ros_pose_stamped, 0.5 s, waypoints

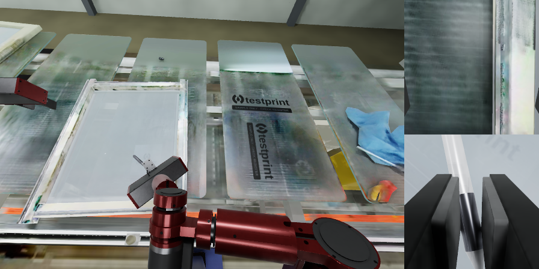R 400 95 24, 44 33 -84, 59 -81 0, 10. L 629 479 111, 38 -1 -92, -2 -100 0, 60. Camera 227 -34 548, 51 -6 -86, -6 -100 4
right_pose: {position: {x: 0.3999, y: 0.0951, z: 0.0242}, orientation: {x: -0.912, y: -0.297, z: -0.270, w: 0.091}}
right_gripper: {position: 0.0100}
left_pose: {position: {x: 0.6293, y: 0.4791, z: 0.1114}, orientation: {x: 0.981, y: -0.011, z: 0.194, w: 0.001}}
left_gripper: {position: 0.0605}

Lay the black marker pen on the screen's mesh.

right_pose: {position: {x: 0.3952, y: 0.0910, z: 0.0510}, orientation: {x: -0.913, y: -0.294, z: -0.271, w: 0.086}}
right_gripper: {position: 0.0462}
left_pose: {position: {x: 0.6293, y: 0.4790, z: 0.1115}, orientation: {x: 0.981, y: -0.011, z: 0.194, w: 0.002}}
left_gripper: {position: 0.0614}
